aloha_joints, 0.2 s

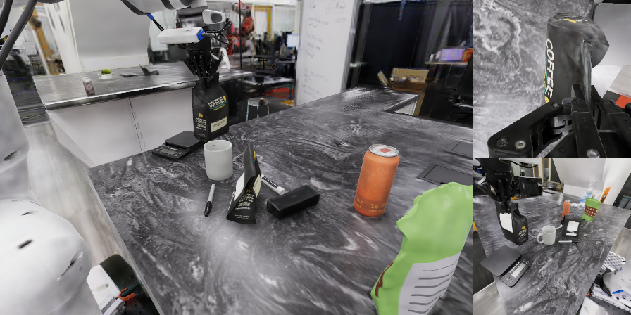R joints 10 4 15 -95 -4 109 14, 576 251 236, 16 3 -99, -18 98 0, 10. Camera 27 -371 386, 66 60 -46, 66 -75 -3
[0.178, 0.078, 0.255, -1.660, -0.062, 1.896, 0.246, 0.11]

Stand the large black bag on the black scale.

[0.219, 0.099, 0.289, -1.634, -0.087, 1.898, 0.300, 0.00]
